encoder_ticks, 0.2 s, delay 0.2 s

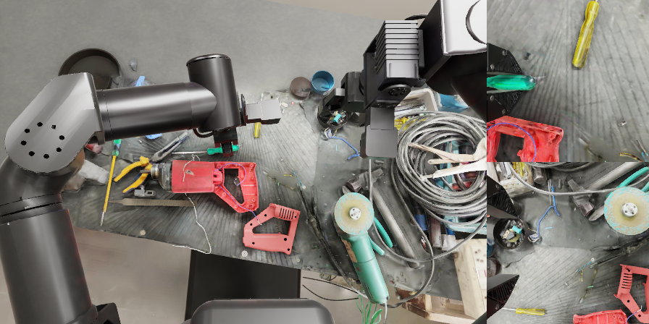R joints 65 -140 -71 -83 -11 -51 85, 454 -168 214, 0 0 -100, 0 100 0, 70. L joints 75 160 65 -92 80 67 -23, 418 86 16, -11 -1 -99, -96 -24 11, 18. Camera 215 24 866, 19 2 -98, 9 -100 0
2793,454,1238,1107,1921,1472,3014,70,2903,3870,2785,1001,2953,2815,1782,18

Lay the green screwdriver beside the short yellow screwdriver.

2793,454,1238,1107,1921,1472,3014,70,2851,3907,2783,1013,2904,2803,1683,4
